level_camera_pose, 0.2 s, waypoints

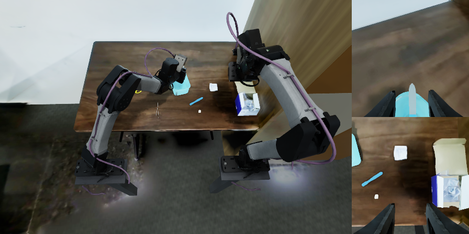R 247 613 509, 0 88 47, 100 0 0, 30. L 38 782 694, 44 43 79, 87 0 -49, 31. Camera 867, 1 89 46, 100 -1 0
R562653377500588547600500500030 L510696424544543579587500451031

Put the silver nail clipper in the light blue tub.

R562653377500588547600500500031 L508685421543545578587500451031
